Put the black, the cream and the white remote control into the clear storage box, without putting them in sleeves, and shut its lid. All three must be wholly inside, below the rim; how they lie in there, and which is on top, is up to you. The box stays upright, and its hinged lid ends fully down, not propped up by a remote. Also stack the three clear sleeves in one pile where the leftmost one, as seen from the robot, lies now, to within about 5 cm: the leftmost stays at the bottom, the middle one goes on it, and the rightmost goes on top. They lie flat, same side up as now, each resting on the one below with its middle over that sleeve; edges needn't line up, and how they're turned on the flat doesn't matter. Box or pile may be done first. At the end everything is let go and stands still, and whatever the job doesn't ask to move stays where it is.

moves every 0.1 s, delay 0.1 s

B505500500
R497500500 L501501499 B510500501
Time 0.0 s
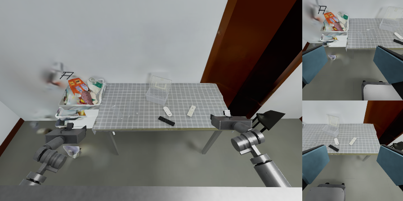C548 R598666365499565576600500501082e605632249 L397678354497565576600502502082e395635236 E500548

R497500500 L501502499 B515500502
R498500500 L501501499 B518499502
R498500499 B519499502
R498500499 L501502499 B519499502
B519499502
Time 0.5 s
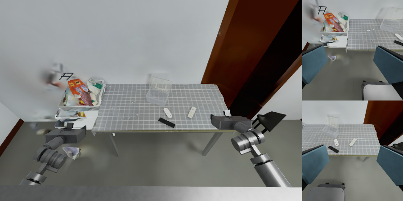C548 R596666373498565576600500502082e604631256 L395678360496565576600502503082e394634241 E500548

B519499502
B519499503
B519499503
B519499503
B519498503
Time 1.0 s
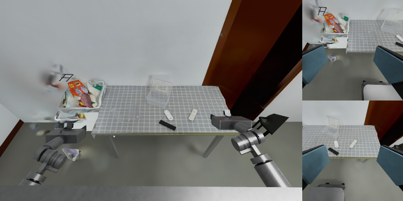C549 R595670369499565576600500501082e601636252 L393682358497565576600502502082e391639239 E500548

B519498502
B519498502
B519499503
B519499503
B519499503
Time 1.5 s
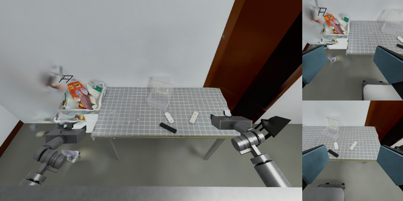C549 R602671372499565576600500501082e608637254 L400683362497565576600502502082e398640243 E500548

B519499503
B519499502
B519499502
B519498503
B519498503
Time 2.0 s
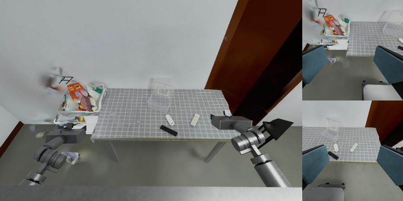C548 R598669372499565576600500501082e605635254 L396681361497565576600502502082e395638242 E500548

B519498503
B519499502
B519499502
B519499503
B519499503
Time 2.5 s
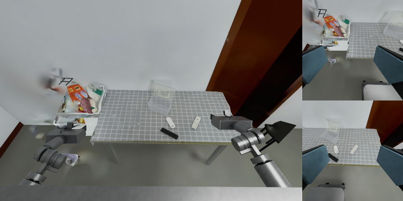C548 R596668369499565576600500501082e603634252 L394680358497565576600502502082e393636239 E500548

B519499503
B519499503
B519499502
B519499502
B519499502
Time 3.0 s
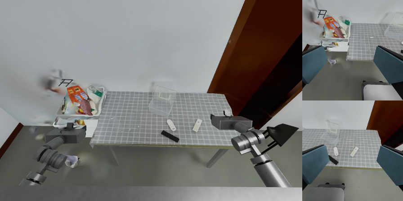C549 R597669368498565576600500502082e604635250 L395681355496565576600502503082e394638236 E500548

B519499503
B519499503
B519499503
B519499503
B519499503
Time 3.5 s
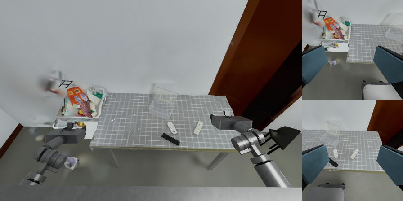C548 R598667372499565576600500500082e604633255 L396680362498565576600502501082e393636243 E500548

B519499502
B519499502
B519499502
B519499503
B519499503
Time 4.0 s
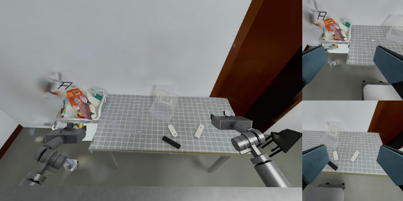C548 R598669371498565576600500502082e606635253 L396681358496565576600502503082e396638239 E500548

B519499503
B519499503
B518499503
B518499502
B518499502
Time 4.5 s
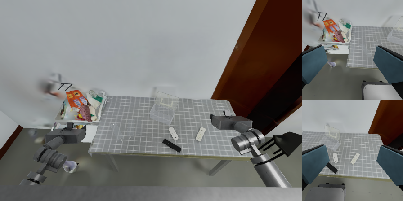C548 R599667368498565576600500502082e607633251 L398679355496565576600502503082e397636236 E500548

B519500502
B519500503
B519500503
B519500503
B519500503
